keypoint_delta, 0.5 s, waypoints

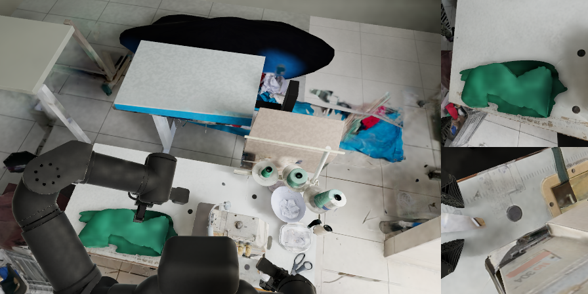R 197 1390 86, -25 95 18, 58 0 82, 44. L -292 1029 304, -39 92 5, -8 2 -100, 95. Camera 1401, 0 89 46, 100 0 0

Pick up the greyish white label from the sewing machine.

R499502503502499502496499495 L500500500500500500500500500
